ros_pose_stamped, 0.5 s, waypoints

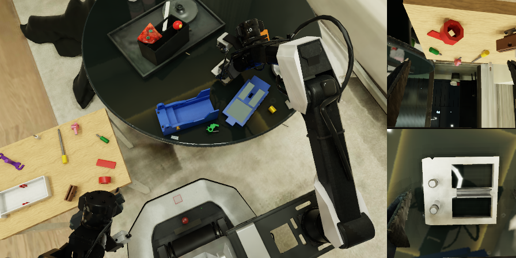R 561 -341 26, 46 19 -86, 38 -92 0, 101. L 290 182 88, 62 4 -78, -12 99 -5, 98. Camera 157 -33 742, 31 -13 -94, -39 -92 0
right_pose: {position: {x: 0.5606, y: -0.3409, z: 0.0262}, orientation: {x: -0.947, y: -0.188, z: -0.255, w: 0.051}}
right_gripper: {position: 0.1005}
left_pose: {position: {x: 0.2905, y: 0.1820, z: 0.0884}, orientation: {x: -0.064, y: 0.942, z: -0.003, w: 0.329}}
left_gripper: {position: 0.0984}

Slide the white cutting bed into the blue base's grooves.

right_pose: {position: {x: 0.5641, y: -0.3397, z: 0.0119}, orientation: {x: -0.946, y: -0.187, z: -0.259, w: 0.050}}
left_pose: {position: {x: 0.2900, y: 0.1823, z: 0.0880}, orientation: {x: -0.064, y: 0.943, z: -0.001, w: 0.327}}
left_gripper: {position: 0.0995}
